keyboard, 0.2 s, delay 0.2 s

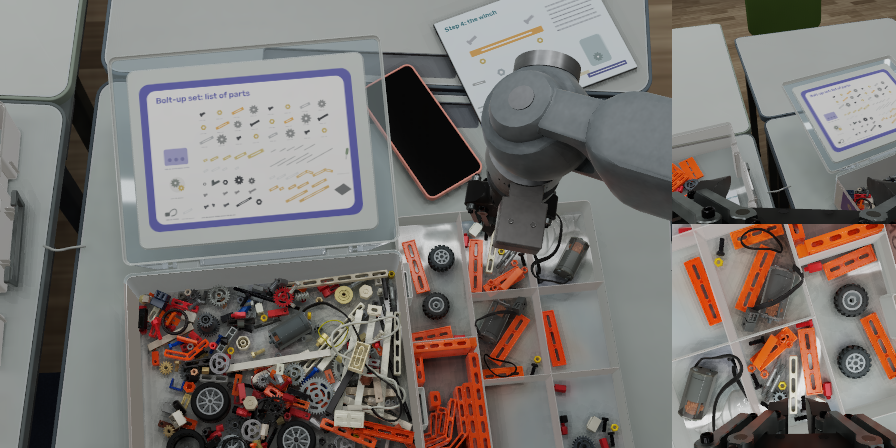R 179 1152 382, 1 100 0, -98 1 21, 14. L -366 900 167, 27 57 77, 94 1 -33, 101. Camera 1223, 0 95 32, 100 0 0

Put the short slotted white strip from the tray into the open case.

-
